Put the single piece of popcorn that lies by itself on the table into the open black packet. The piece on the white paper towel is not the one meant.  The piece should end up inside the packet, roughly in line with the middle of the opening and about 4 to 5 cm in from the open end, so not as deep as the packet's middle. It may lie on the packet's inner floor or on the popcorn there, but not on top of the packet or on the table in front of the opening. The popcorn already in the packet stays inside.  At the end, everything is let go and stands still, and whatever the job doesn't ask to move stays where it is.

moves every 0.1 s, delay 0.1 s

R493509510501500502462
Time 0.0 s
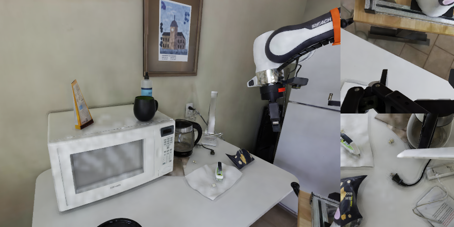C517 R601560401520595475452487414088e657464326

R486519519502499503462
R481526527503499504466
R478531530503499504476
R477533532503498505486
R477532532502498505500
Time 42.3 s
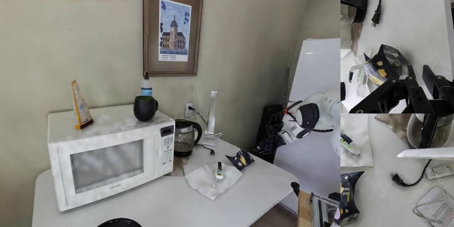C517 R642638506414550492547585524020e659546417

R495500501497500503500
R495500501497500503500
R494500501498500503500
R494500501498500503500
R494500501498500503500e504518497
R495500501498500503500e504518497
R495500501498500503500e504518497
R496501500498500503500
R496501500498500503500
R496501500498500503500
R496501500498500503500
R496501500498500503500
R496500501498500503500
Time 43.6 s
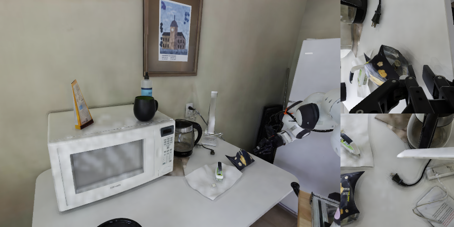C517 R642639506413549492547586523020e659546417

R498498503
R500496505
R501494506
R501493506
R501493506
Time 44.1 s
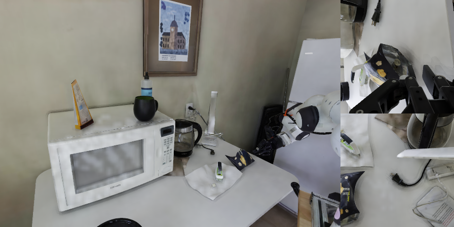C517 R641640505413548491545587521020e659548417

R500493505
R500494505
R500494505
R502479504
R503464503
R506447502501500501540
R508435501501500501540
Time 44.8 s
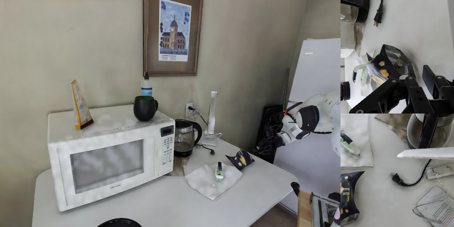C517 R641637506412547491545587521022e660547417

R509433498500500500540
R508438495500500500537
R505456493499500500527
R502474492499500499518
R499487492499500499508
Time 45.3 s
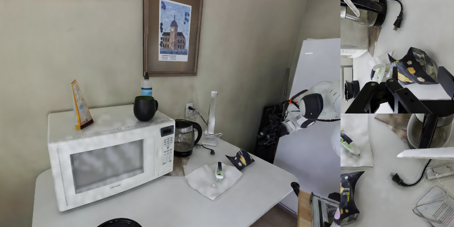C517 R644618508412546491544587522066e660535417

R498493493
R498495494
R499493496
R499492497
R500491498
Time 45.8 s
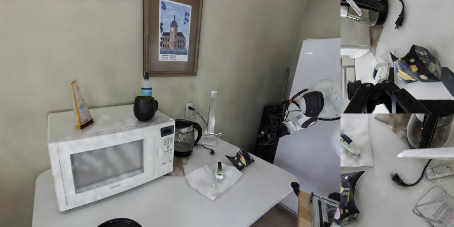C517 R644618506411545491543588521070e660533416

R500491498
R500491498
R500491498
R500491498
R500492498
R500495498
R500498499
hold
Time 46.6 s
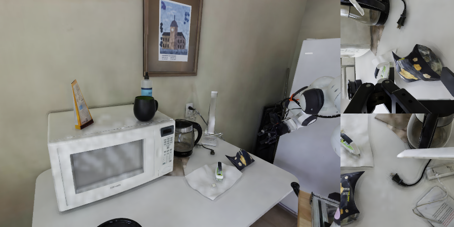C517 R644615506412547490544587521070e659530416

R501504500
R501505501
R501505502
R501504503
R501504503
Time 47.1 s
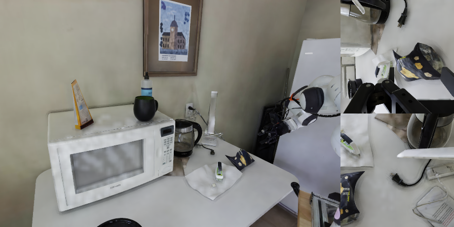C517 R644615505412547490544587521070e659528416

R501503503
R501503503
R501504503
R502504503
R502504503
R502504504
R501504504
R501504504
R501504504
R501504504
R501504504
R501504504
R501504503
R501503503
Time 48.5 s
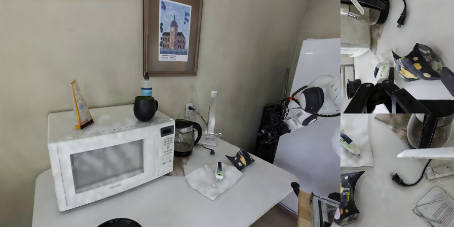C517 R644615505412547491544587521070e658528416

done
